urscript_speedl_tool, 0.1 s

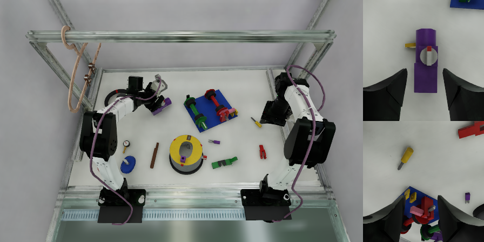R 353 836 498, 8 100 0, -46 4 -88, 50. L -156 869 629, 55 63 55, 58 19 -79, 54. Camera 969, -3 86 51, 100 4 0

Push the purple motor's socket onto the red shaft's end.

speedl(in_tool([-0.034, -0.046, 0.102, -0.03, 0.00, -0.10]), a=5) # right
rq_move(114) # right
speedl(in_tool([0.000, 0.000, 0.000, 0.00, 0.00, 0.00]), a=5) # left
rq_move(104) # left
